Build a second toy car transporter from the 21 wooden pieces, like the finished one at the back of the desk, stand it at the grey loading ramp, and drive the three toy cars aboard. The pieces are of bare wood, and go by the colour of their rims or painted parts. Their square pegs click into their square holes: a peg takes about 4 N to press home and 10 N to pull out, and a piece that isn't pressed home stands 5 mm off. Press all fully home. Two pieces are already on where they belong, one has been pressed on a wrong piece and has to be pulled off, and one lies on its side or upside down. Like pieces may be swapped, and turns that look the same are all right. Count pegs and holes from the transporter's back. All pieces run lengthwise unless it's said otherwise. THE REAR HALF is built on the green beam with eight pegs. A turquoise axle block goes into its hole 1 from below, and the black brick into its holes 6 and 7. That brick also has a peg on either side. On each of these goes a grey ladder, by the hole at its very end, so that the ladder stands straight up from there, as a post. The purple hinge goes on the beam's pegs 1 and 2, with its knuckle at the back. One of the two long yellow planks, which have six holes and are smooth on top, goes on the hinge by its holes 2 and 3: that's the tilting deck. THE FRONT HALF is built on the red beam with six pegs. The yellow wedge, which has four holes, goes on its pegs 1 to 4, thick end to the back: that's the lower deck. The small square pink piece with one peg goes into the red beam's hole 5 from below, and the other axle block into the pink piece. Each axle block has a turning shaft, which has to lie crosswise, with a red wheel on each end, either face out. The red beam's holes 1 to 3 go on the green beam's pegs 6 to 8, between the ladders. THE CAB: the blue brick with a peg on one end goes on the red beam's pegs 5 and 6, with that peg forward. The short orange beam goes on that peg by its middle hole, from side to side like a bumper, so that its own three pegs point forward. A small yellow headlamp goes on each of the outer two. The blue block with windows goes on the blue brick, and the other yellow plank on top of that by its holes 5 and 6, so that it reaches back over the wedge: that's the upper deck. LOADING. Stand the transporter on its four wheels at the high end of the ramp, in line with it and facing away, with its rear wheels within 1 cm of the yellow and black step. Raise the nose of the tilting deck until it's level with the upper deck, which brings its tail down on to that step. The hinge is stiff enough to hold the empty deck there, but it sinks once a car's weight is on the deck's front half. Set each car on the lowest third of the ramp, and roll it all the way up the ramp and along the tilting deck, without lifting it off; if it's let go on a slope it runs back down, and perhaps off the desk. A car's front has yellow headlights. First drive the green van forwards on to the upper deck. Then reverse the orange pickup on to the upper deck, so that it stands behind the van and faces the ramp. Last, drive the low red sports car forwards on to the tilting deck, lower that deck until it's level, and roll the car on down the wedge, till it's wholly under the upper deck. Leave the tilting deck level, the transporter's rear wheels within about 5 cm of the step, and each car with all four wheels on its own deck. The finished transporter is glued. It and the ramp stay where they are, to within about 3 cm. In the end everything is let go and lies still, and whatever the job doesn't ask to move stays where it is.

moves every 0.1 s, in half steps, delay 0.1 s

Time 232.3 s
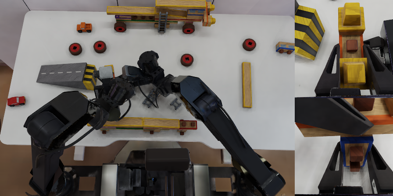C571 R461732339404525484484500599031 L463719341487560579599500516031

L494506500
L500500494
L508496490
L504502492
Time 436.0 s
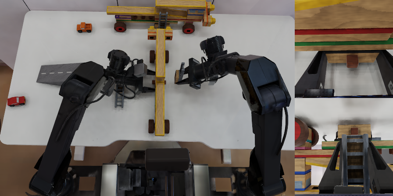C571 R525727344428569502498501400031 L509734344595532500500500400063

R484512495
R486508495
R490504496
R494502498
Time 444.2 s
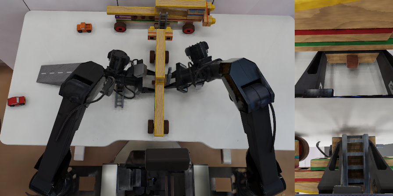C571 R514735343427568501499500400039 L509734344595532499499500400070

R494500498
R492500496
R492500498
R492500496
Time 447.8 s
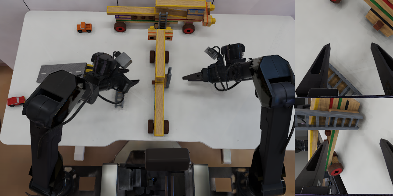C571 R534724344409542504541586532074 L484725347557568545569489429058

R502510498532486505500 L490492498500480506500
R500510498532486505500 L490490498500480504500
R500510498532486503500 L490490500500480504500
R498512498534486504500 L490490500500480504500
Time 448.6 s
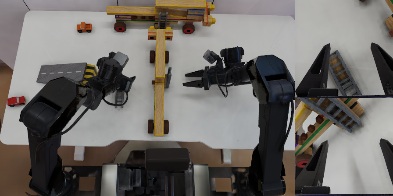C571 R533727344406534503524559577074 L479722348536571560589494454058

R494512498534488506500 L488490497504478504500
R492510498534488504500 L488490497504478502500
R490510496534488504500 L486490499504476502500
R486510495534486506500 L486490499506474502500
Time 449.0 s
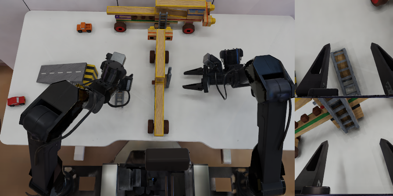C571 R532728344405530504516538591074 L475720348523570567596498471058

R486512493534486506500 L488488499508474502500
R484514495534488506500 L490492500508476500500
R482512495536488506500 L490494500508478500500
R480512493524490503500 L492500500506484500500
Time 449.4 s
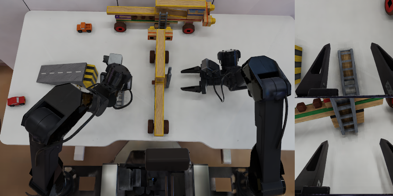C571 R530729344403526503506512599074 L472719348508567574599500489058

R480510493510494500500 L496506498502492500500
R480506495506496500500 L496510498500494502500
R482506495506496500500 L496510498502494502500
R482508495506498500500 L498508498
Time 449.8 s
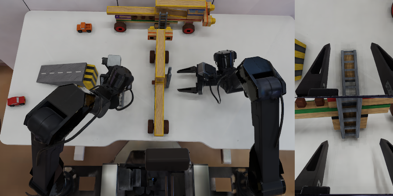C571 R526730344403524502502502600074 L471719348503565576600500496058

R486508495 L498508498500496500500
R490506494 L498506500
R496506496
R498504498
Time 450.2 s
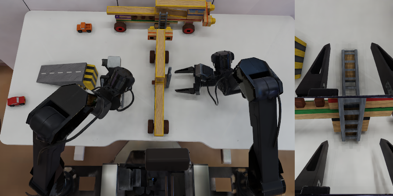C571 R524730344403524502502500600074 L471720348501565576600500498058

R498504498
R498504498
R498504498
hold
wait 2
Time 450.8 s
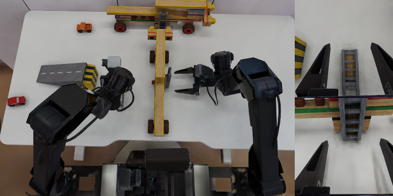C571 R524731344403524501502500600074 L471720348501565576600500498058

hold
R476504499 L500526500
R454506500 L500548498
R458506494 L498548494
R464506494 L496544494
R468504503 L500534498
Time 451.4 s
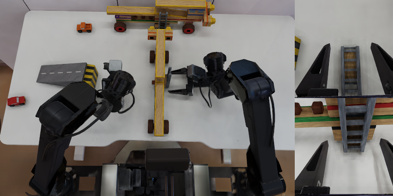C571 R517732343403524501502501600074 L471727348501565576600500498058

R466504500 L498538498
R470504499504500502500 L496536496
R478502501 L498526498
R484504499 L498520498
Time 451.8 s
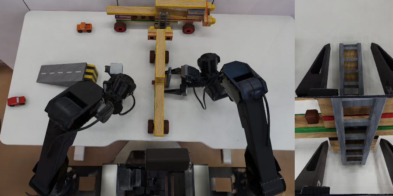C571 R512732344403524502502500600074 L471733348501565576600500498058

R486502499 L498518498
R484500501 L498518498
R486500501 L498516498
R488500501 L498514498
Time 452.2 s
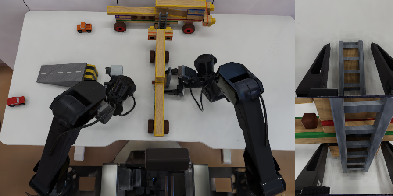C571 R509733343403524502502500600074 L471736348501564576600500498058

R488500501 L498514498
R492500502500498500460 L498510498500500500460
R496498500500498500460 L498504498500500502460
R500498502500500500460 L498500498500500502460
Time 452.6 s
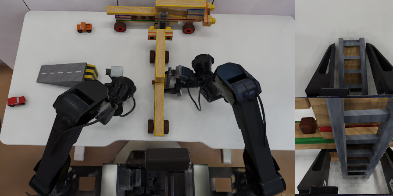C571 R507733344403524502502500600063 L471738348501564576600500499038

R500498500502500500460 L500500498500502500470
R500498500502500500460 L500500500500500500470
L498500500500500500470
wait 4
R504500500 L502470500498500496490
R508500500 L504440498496498494490
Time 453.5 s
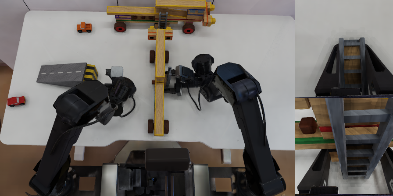C571 R507733344403524502502500600063 L471738348501565576600501498031

R506500500 L510436502491492482490
R502500500 L518448507489488469490
R498500500 L514468505483486467490
R496500500 L512476503481486469490
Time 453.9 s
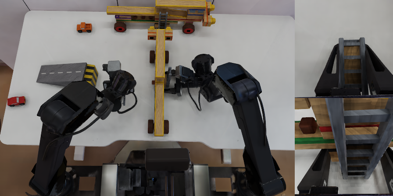C571 R507733343403524502502500600063 L473730347506571570599487504031

R496500502 L512476507483486469490
R496500502 L514478507483484469490
L512482505481482471490
R496500500 L512482505479484473490
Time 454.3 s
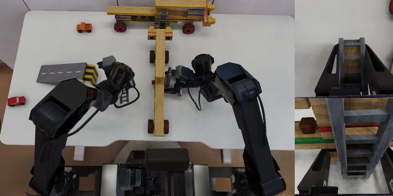C571 R507733343403524502502500600063 L476728346516578560593468518031

R496500500 L512482505479484473490
R496500500 L512482507481482473490
R496500500 L512486505479480475490
L512488505477480475490
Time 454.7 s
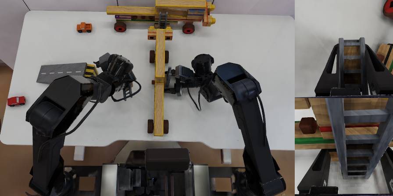C571 R507733344403524502502500600063 L479726345524583550583455535031

L512488505477482477490
L510492504477482477490
L510496504477480479490
L508496504475478479490
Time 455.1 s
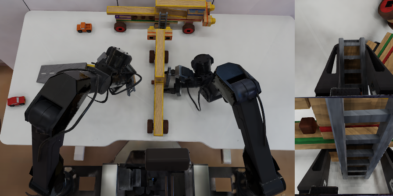C571 R507733344403524502502500600063 L482724345533586539568450553031

L510496502475480479490
L510496504475480481490
L510498504475480481490
L510500504475480481490
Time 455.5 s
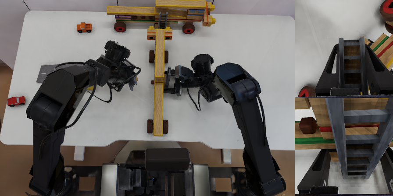C571 R507733344403524502502500600063 L484723345541587528552453571031

L510502502473480483490
L510502502473478483490
L510502502473478483490
L508502502473480485490
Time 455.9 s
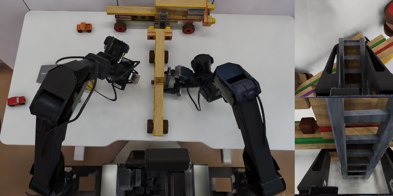C571 R507733344403524502502500600063 L487724344549585518535462586031

L508504504471480485490
L510504504471480485490
L510506502471480485490
L510506502471480487490
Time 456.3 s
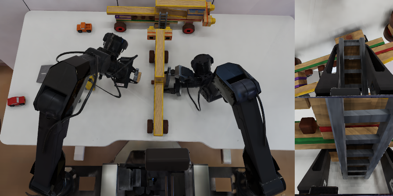C571 R507733344403524502502500600063 L489724344556582508519478596031

L510510502471480487490
L512514503471480487490
L512516503482488491490
L512516505494496498490
